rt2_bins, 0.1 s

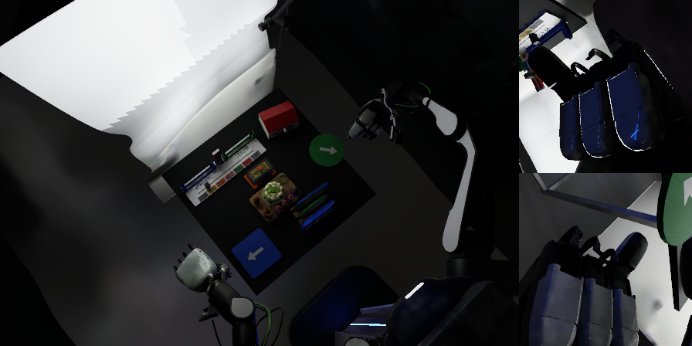R 404 -327 28, 44 89 -14, -11 21 97, 27, tips 40 98 67, 43 45 73, 23 74 5, 38 72 -9, 49 71 -26. L 380 275 160, 19 -61 -77, 96 29 0, 11, tips 34 -91 72, 34 -53 73, 17 -76 7, 31 -76 -4, 42 -79 -24. Camera 215 248 1392, 21 -19 -96, -68 -74 0

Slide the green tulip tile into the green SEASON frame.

0 127 130 126 137 131 125 169 128 128 128 128 128 128 128 128 128 128 128 128 128 128 128 128 128 128 128 128 128 215 128 128 128 128 128 128 128 128 128 128 128 128 128 128 128
